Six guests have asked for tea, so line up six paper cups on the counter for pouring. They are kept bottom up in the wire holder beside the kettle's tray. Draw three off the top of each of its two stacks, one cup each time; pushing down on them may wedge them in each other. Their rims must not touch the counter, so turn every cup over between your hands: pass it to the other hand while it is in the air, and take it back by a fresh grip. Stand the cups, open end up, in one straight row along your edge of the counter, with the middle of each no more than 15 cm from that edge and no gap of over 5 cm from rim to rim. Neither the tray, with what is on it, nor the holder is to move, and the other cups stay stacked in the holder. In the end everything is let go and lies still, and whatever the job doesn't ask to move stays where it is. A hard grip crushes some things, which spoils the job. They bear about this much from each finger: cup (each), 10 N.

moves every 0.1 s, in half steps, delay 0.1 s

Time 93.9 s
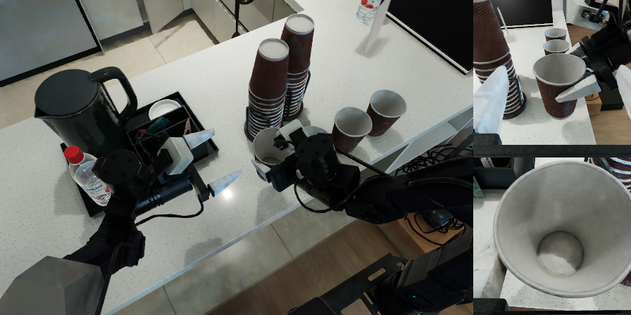C560 R517648339455553572585500553082 L495620324587500550550507413084

R508546502499514497500
R504536500499506497500
R500530500
R503532499
R504528500500504500500
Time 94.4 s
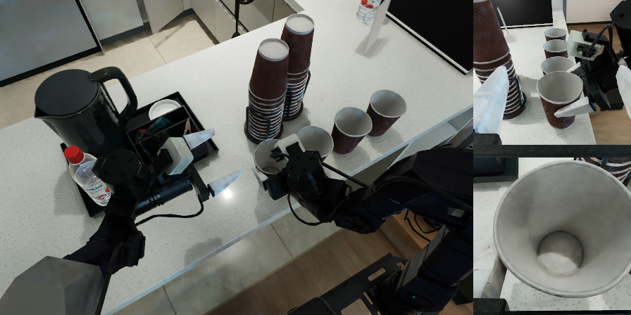C560 R518658339460554574588499548082 L495620324587500550550507413084

R504520502
R502518501
R502516501
R502516501
R502514501
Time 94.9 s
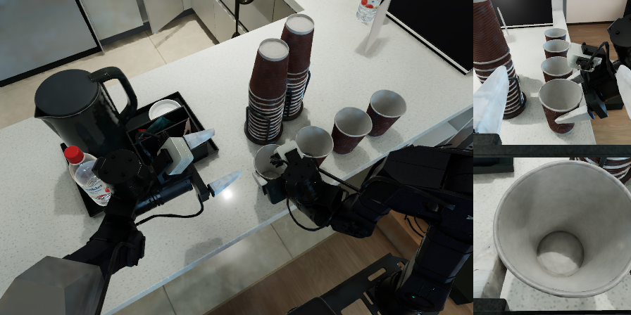C560 R518662339460553575588500547082 L495620324587500550550507413084

R502510501
R502506501
hold
hold
hold
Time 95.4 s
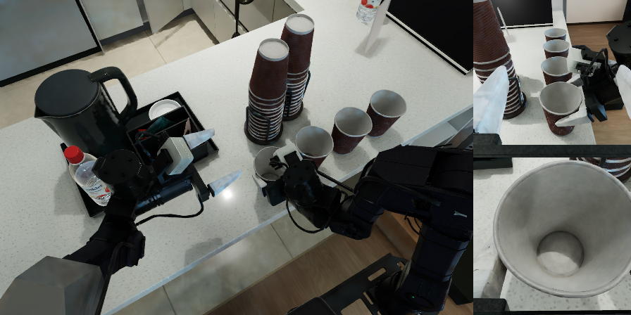C560 R518664339460553575588500547082 L495620324587500550550507413084

hold
R502496501500502500517
R502496501500502500517
R505488491500500500511
R509480482
R517464468
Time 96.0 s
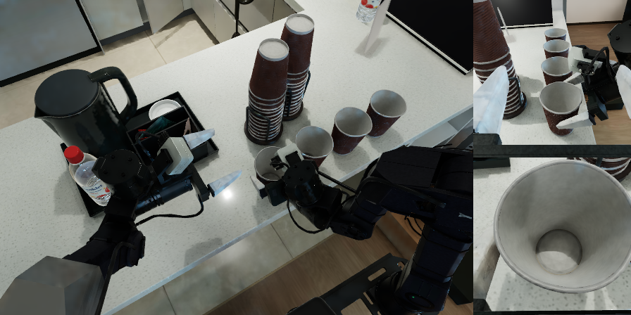C560 R519663338461554575589499546098 L495620324587500550550507413084

R523456456
R532436487506494505495
R538422522511490508495
R545420564515494510495
R542428580514492512495
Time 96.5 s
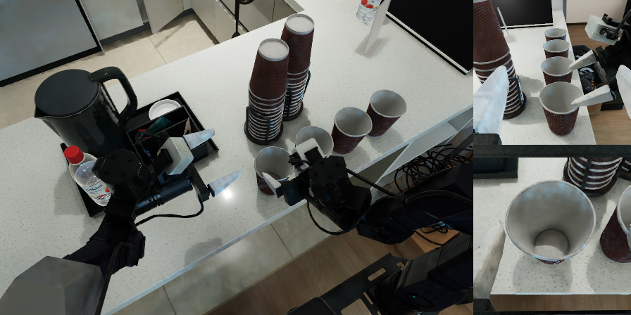C560 R525650336455549575586500552094 L495620324587500550550507413084

R540430593516494513495
R541430594517494511495
R540428595517494511495
R540430595515494510495
R541434594513494509500
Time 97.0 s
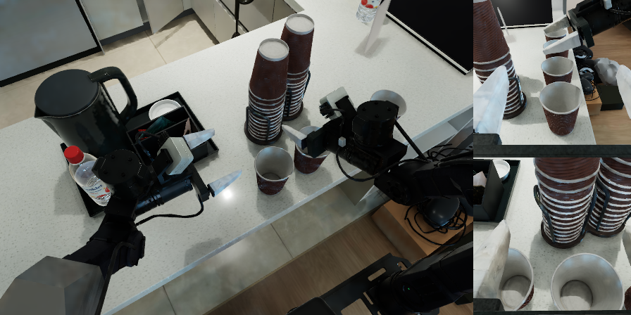C560 R533633356443535575580501560085 L495620324587500550550507413084

R541434594513494509500
R541434594513494509500
R540434593514494507500
R534442581512496506500
R529452569509496505500
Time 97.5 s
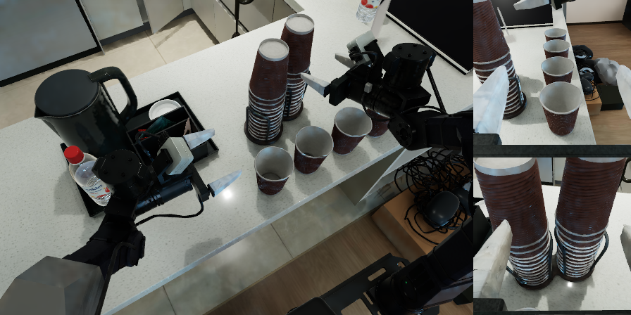C560 R542617379435521573575501566084 L495620324587500550550507413084

R521468547505496503500
R516476533505498503500
R508488515
R505494507
hold
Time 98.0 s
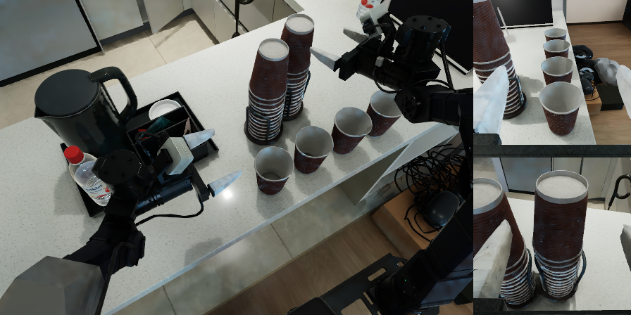C560 R544612386433517573574500568084 L495620324587500550550507413084

R502496501
hold
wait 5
R490506511
R479510523
R462518539
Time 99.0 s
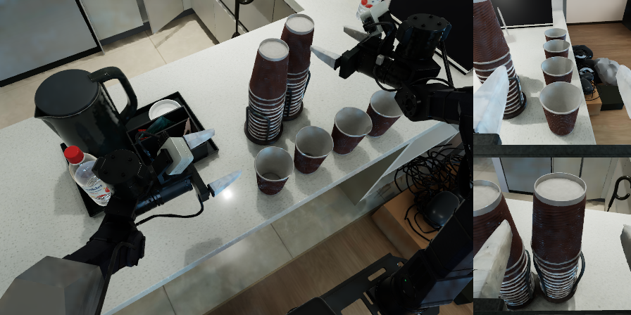C560 R544613388434518573574500567084 L495620324587500550550507413085

R447522549
R460514533
R467512528500500500500
R468508531
R464508531500500500495
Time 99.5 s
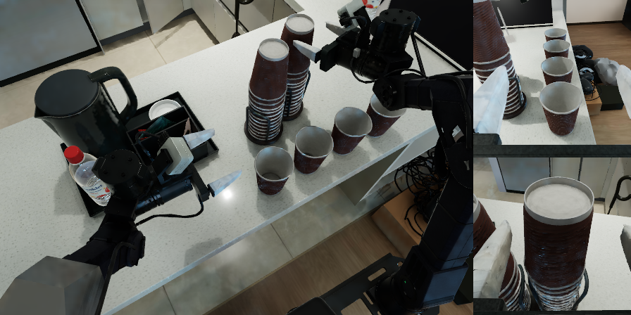C560 R537616396434518573574500567084 L495620324587500550550507413085

R470512527498500499495
R479506518500500500495
R486502510500500500495
R491502504500500500495
R495500502500500500495
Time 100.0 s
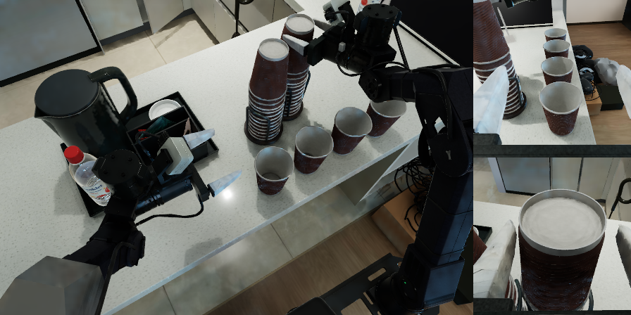C560 R532618401434518573574499567075 L495620324587500550550507413085

R496500500500500500495
R496500500500500500495
R496500500500500500495
R496500498500500500495
R496502498500500500495
